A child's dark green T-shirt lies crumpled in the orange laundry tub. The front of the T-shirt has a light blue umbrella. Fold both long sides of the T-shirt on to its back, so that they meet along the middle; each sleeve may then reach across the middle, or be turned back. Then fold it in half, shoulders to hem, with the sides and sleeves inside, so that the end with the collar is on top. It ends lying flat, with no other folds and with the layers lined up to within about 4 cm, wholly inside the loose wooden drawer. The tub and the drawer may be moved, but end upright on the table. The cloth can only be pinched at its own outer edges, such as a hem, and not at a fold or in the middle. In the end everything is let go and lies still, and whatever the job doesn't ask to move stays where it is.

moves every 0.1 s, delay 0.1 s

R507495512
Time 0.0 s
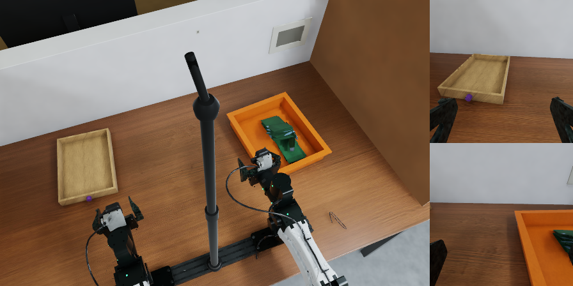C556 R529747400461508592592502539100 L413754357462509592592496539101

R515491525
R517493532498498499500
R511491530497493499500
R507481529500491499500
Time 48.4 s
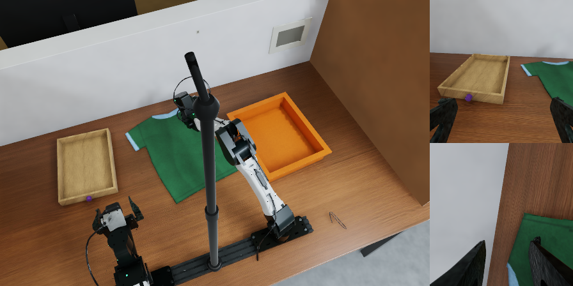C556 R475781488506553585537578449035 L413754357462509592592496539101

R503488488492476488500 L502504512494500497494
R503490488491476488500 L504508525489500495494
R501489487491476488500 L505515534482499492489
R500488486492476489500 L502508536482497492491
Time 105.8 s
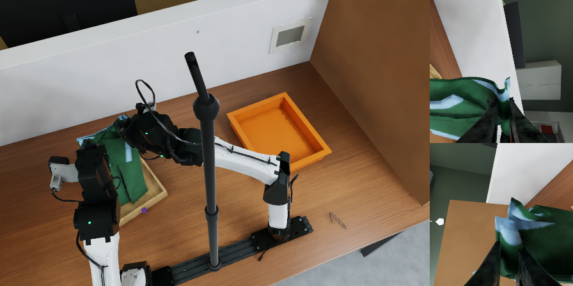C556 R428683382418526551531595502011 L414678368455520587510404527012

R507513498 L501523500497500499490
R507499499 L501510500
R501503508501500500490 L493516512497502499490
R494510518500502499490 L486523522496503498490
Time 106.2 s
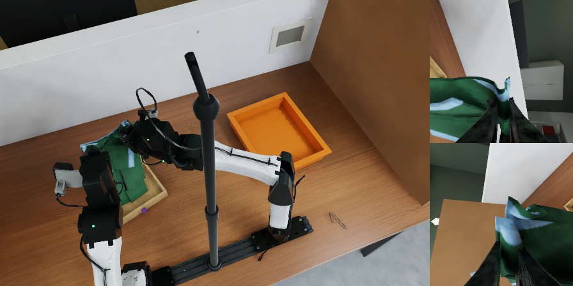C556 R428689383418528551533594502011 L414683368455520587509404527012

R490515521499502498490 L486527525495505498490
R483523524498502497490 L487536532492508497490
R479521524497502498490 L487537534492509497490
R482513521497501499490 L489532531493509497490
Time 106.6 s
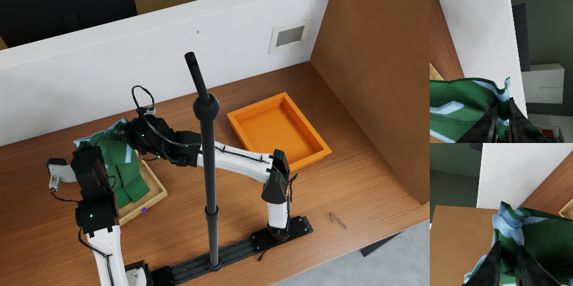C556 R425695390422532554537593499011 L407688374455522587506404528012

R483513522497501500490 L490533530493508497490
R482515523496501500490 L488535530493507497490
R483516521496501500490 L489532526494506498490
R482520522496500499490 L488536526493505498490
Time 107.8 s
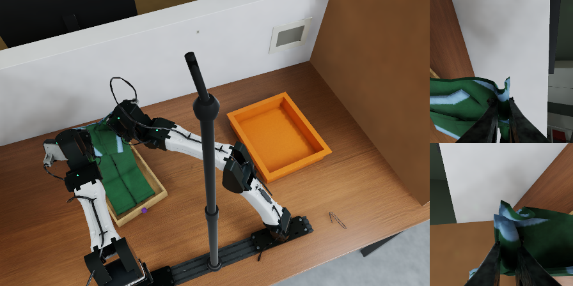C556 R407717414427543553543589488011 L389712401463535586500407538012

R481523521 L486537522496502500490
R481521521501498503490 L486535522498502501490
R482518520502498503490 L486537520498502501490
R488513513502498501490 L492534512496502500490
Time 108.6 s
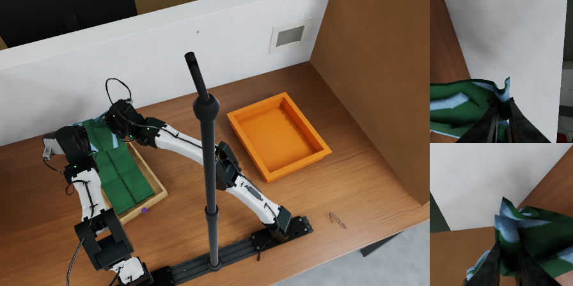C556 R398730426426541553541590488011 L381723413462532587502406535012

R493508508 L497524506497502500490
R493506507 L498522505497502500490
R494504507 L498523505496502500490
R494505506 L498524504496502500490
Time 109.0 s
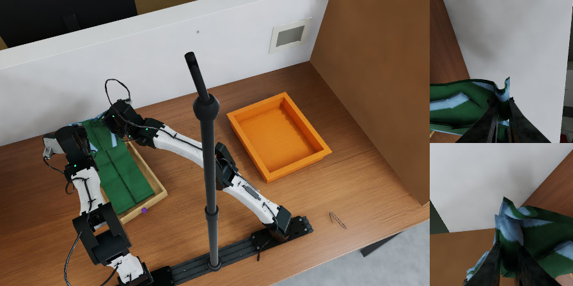C556 R396732428425539554540591490011 L379726416462531587503406535012

R495507506502499500490 L497522505497502500490
R496507505 L499520503497502500490
R497505503 L500519501496502499490
R498501502 L502516500496502500490
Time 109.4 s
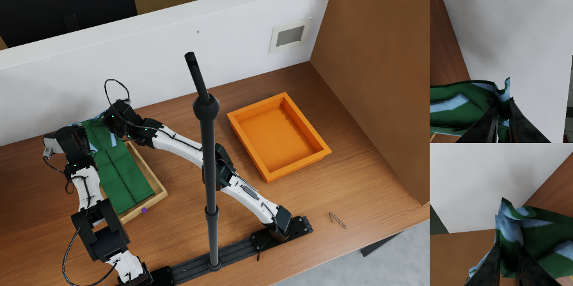C556 R395735430425539554540591490011 L377728417462531587503406534012

R498499502 L502515500496502500490
R498498502 L502515500496502500490
L502515500497502500490
L502514499497502499490
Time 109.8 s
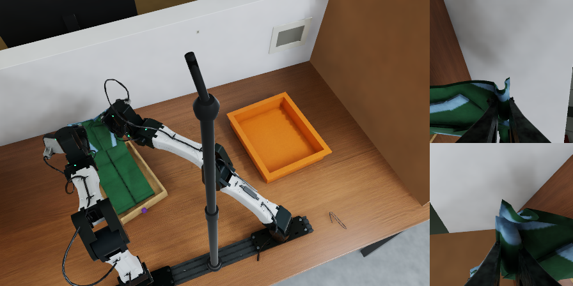C556 R395734430425538554540591491011 L378729417463532587504407535012

L501511499
L501506499
L501503499
hold
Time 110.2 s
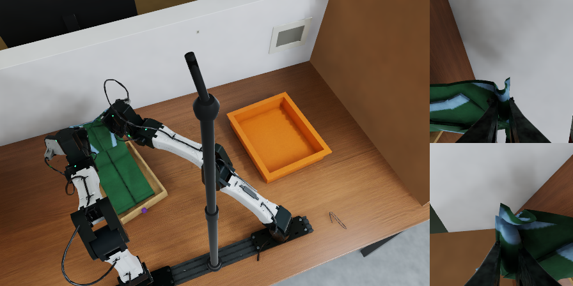C556 R395734430424538553540591492011 L378732417464533587504407537012

hold
hold
hold
hold
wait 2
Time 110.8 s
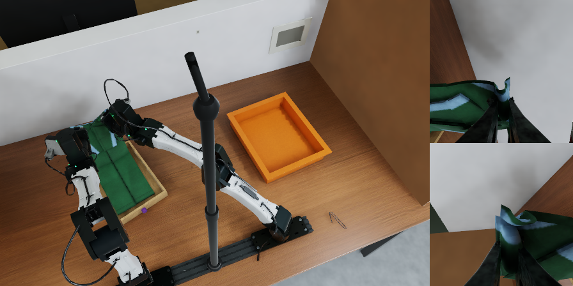C556 R394734430424538553540591492011 L378732417464534587504407537012

hold
hold
hold
hold
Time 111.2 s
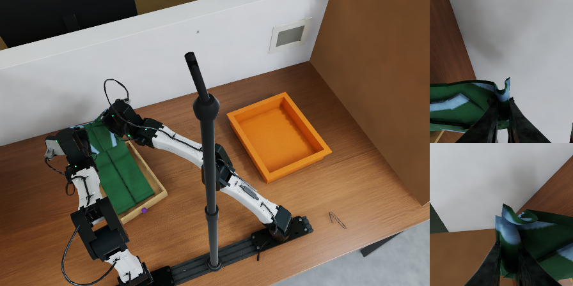C556 R394734430424538553540591492011 L378732417464534587504407537012

hold
hold
hold
hold
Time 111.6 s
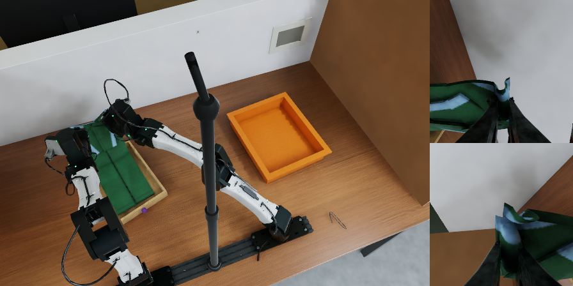C556 R394734430424538553540591492011 L378732417464534587504407537012

hold
R507505487501500501490 L506504488501499501490
R514509474 L513508475502500502490
R520512469500500498490 L514504472503499502490
R522500466 L516496472505500504490
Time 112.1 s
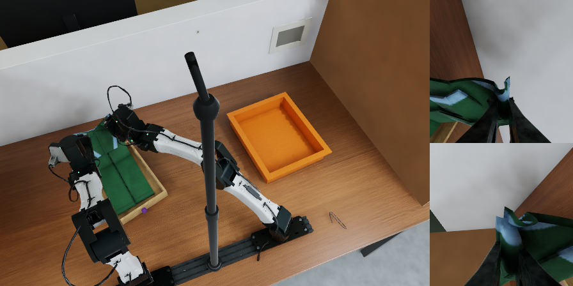C556 R396741428424537553539592492011 L380739412464537586502408540012

R523497464502501502490 L518495473506500504490
R522500470 L516499477504500503490
R522509471 L516508479503500502490
R523514472 L517513480503500503490
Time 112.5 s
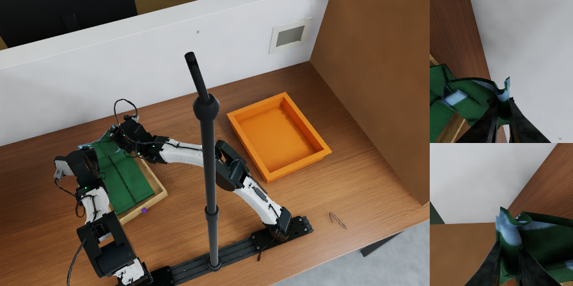C556 R401745419423535553538592494011 L385743403464534587503407537012

R521513474 L516513483502500502490
R521516475 L515515483
R521516474 L517516484503500502490
R520513475 L516515486503500502490
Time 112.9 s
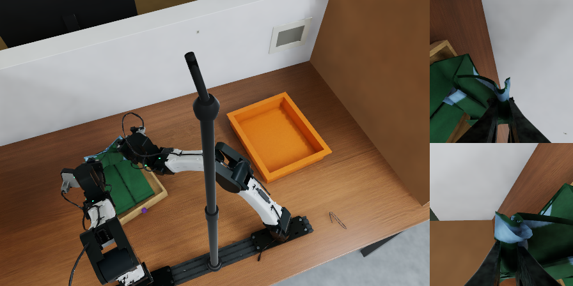C556 R406754413423535553539592495011 L389751396464533587504407537011

R519516475 L516519487
R519517476 L515521487502500501490
R517514479 L513519489
R516514480498501499490 L511521491499500499490
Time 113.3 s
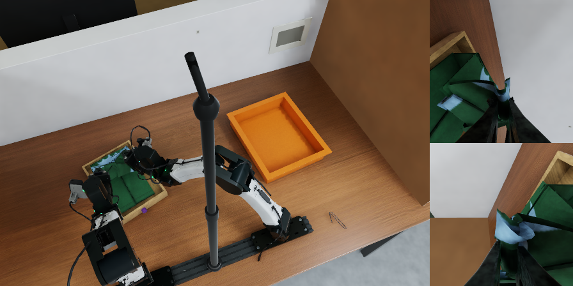C556 R411764407423536553539592495011 L395760390464531588505407535011

R514511482 L510520493
R514511484498501500490 L509521494499500499490
R513510485 L508519495
R510506488 L505511498
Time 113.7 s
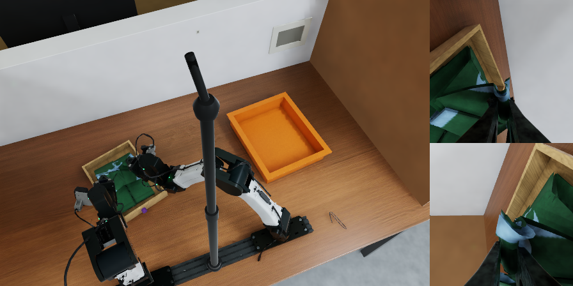C556 R413769404423536553539592494011 L397766387465532588505407536011

R510505488498501499490 L506507498499500499490
R511505487 L506505498
R512506486 L507505497500500499490
R511504486498501499490 L507504497
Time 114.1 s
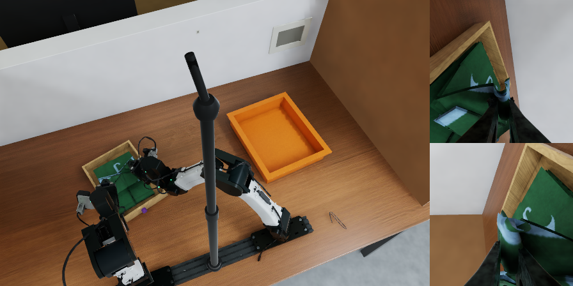C556 R415772402423537552539592493011 L398769385465534587504407538011

R511503487 L507504497
R511502487498501499490 L507503498500500499490
R510500488 L506503499
R509497489 L504501500
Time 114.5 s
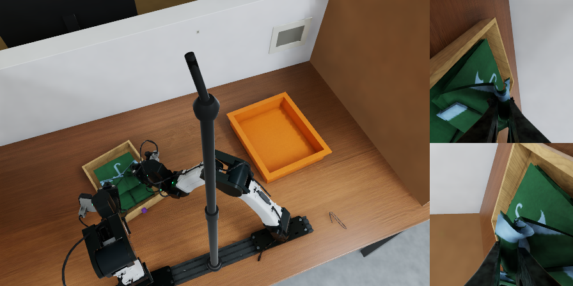C556 R416774400423539551540591492011 L399771384466535587503408538011

R508495491 L503500501
R507494492 L502498502
R507493492 L502497502
R507492492 L502498502
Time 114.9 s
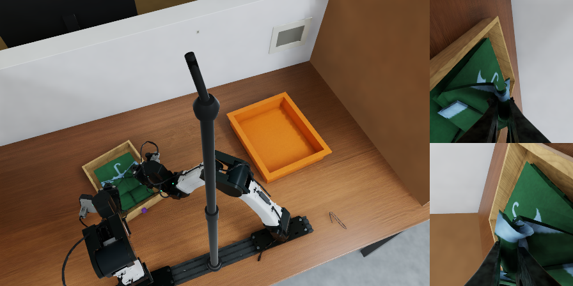C556 R417775400424539551541591491011 L400772383466536587503408539011

R505491494 L502497502
R502491497 L502498502
R501496499 L501498501
L500498501
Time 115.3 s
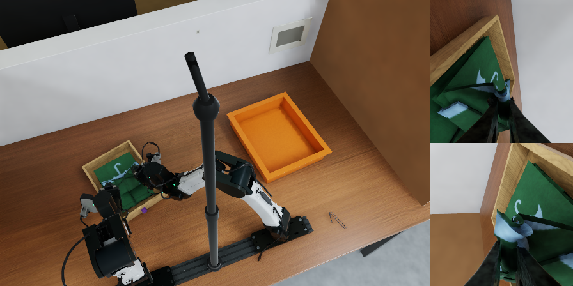C556 R418773398424538552540591491011 L400772384466536587502408539011

R501502499 L500498501
R500502499
hold
hold
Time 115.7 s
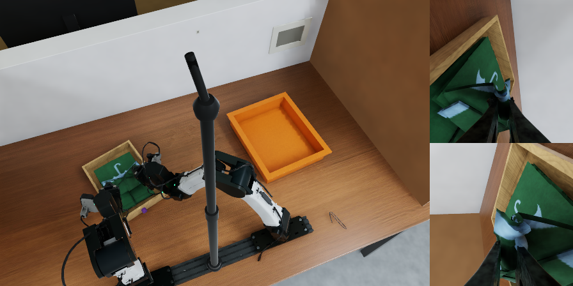C556 R418773398424539552540591491011 L400771384466535587502408538011

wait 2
R506502492 L506500492
R512503484 L512502485
R515505479 L516504479
R515504479 L516505480
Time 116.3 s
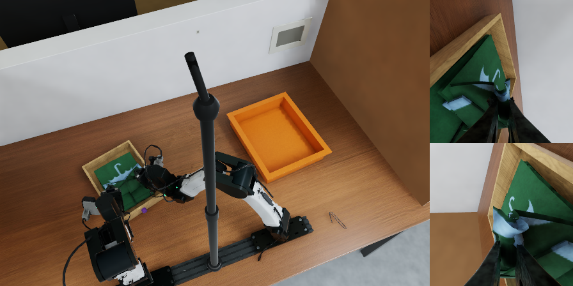C556 R421775395424540552541591491011 L403772381466536587503408539011

R514508479499500500490 L516509480500500499490
R514512479 L516512480499500498490
R509509486 L511510487
R504505492 L507508493
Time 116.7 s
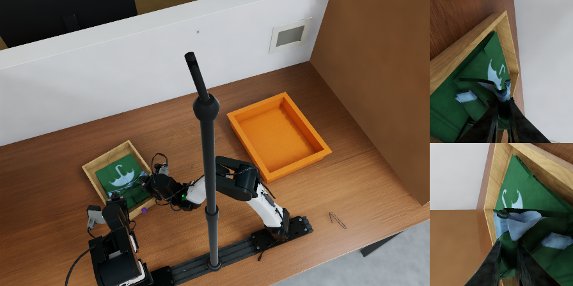C556 R426776388424539552541591491011 L407774374465535587503408538011

R501505497 L504504498
R501504499 L503503499
R501504499 L503503499
R501504499 L503503499
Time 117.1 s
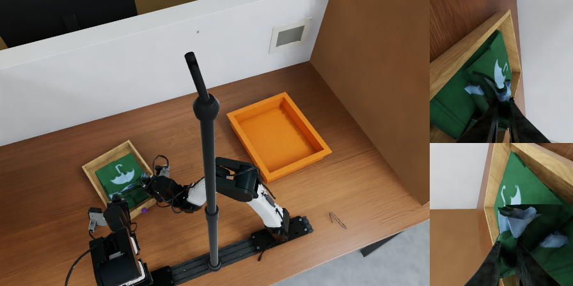C556 R427777387424539552541591491011 L408775373464535586502408538011

R501504499499499499525 L503503499499502499525
R500504499499499499525 L503503499499502499525
R500504499499499499518 L502502500499501500518
R499502499
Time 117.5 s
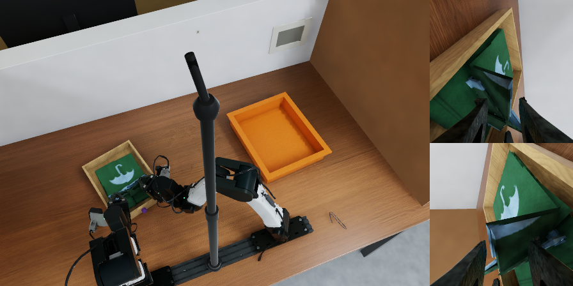C556 R427777387424539552541591490035 L408776373465536587502408539034

R500502500
hold
hold
hold
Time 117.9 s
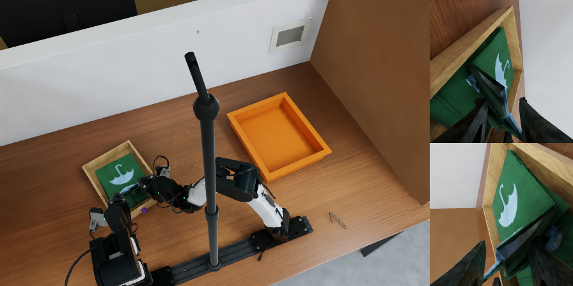C556 R427777387424540551541591490035 L409776373466536587502408539035

R505487502495501495500 L496486495495500496500
R511474503489501491500 L494473490489500492500
R510451508487501495500 L487441496495500493500
R502430513487502501500 L481428503499500495500
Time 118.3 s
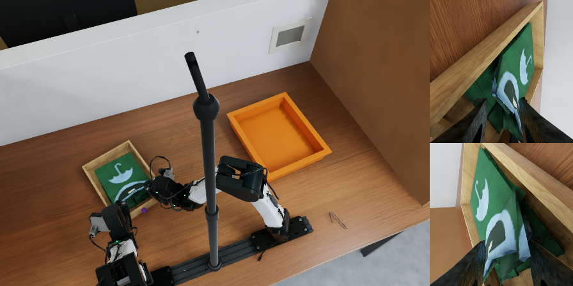C556 R433781384432558546557580482035 L410778367470555578492417556035

R503428519487504500500 L479433500496500495500
R506433519488505498500 L478439496493499495500
R508436521488505497500 L476439494491499496500
R510436522489505496500 L473440494490499496500
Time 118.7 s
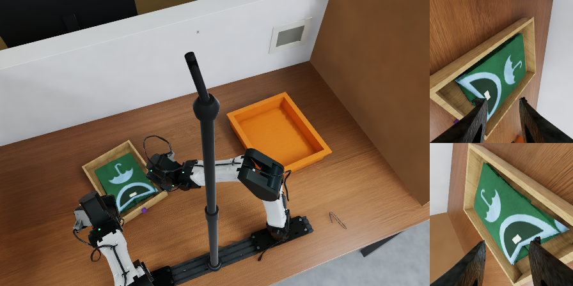C556 R440763388445575537567566466035 L404759362475570567479429567035

R510435524490505496500 L471442493490499496500
R510435524490505496500 L470445492489499497500
R502453518494504500500 L478461497494500500500
R493478513498502503500 L484474503500501503500
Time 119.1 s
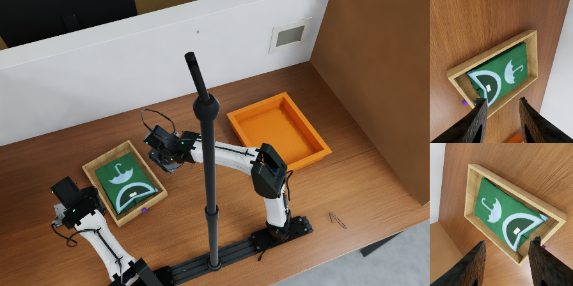C556 R446745393454583531571555455035 L398746358480582554472442577035

R493502507 L491489502
R496507506 L492492502
R496503506 L493492502
R497501506 L493491503
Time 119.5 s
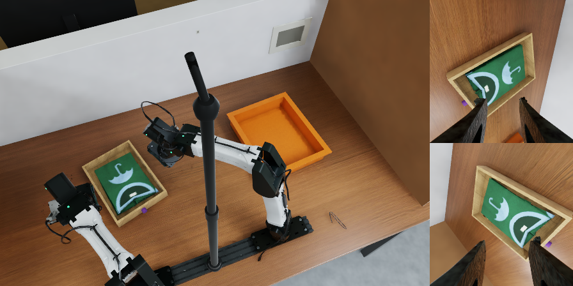C556 R445742394453583529570555454035 L396743358480582553473443578035

R497500505 L495493502
R498499504 L497496501
R499498503 L498498501
R499498503
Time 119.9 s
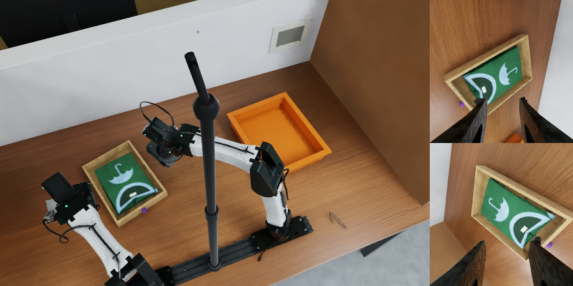C556 R444743395453584529570555454035 L395741359479581554474442577035

R499499502
hold
hold
hold
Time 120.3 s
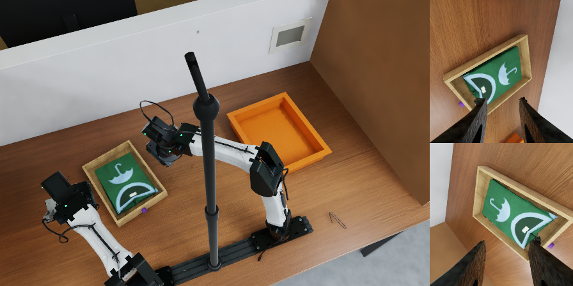C556 R444742395453583530569555454035 L395741359479581555474441577035

hold
hold
hold
hold
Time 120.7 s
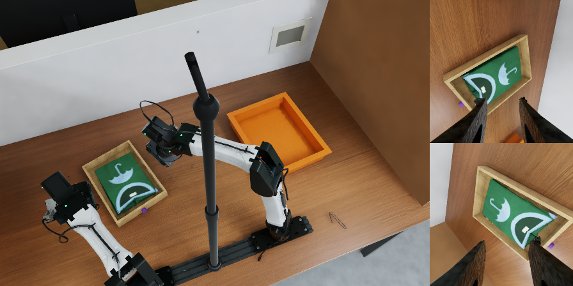C556 R444742395453583530569555454035 L395741359479581555474441577035

hold
hold
hold
hold
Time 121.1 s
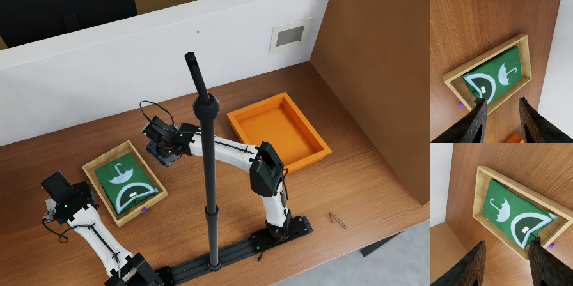C556 R444742395453583530569555454035 L395741359479581555474441577035

hold
hold
hold
hold
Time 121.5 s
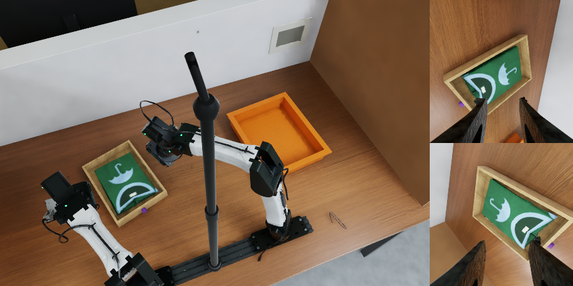C556 R444742395453583530569555454035 L395741359479581555474441577035

done
